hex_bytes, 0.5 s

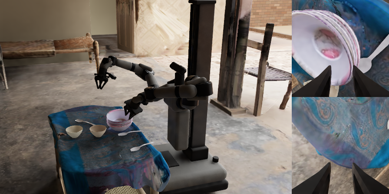R -321 692 2093, -18 92 -33, -44 -38 -81, 31. L -103 742 1706, -38 86 33, 65 51 -57, 31. Base. Camera 846, 0 34 94, 100 0 0

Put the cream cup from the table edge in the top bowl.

800800800800800800A456B276C6667EE7A67D7A39800800800
